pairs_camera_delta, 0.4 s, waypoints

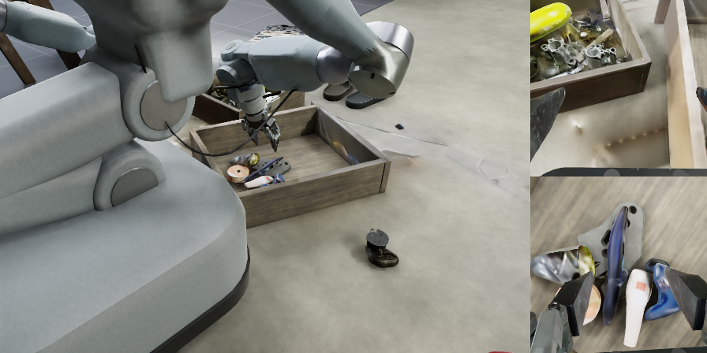R 3 -86 1223, 20 60 78, 82 33 -47, 63. L -223 -295 1349, 72 22 66, 49 50 -71, 101. Camera 775, 0 -81 -59

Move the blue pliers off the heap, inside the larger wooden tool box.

R: position x=-6 y=-6 z=+11 rotation rx=+0.3 ry=+8.0 rz=+6.1 grip=+13
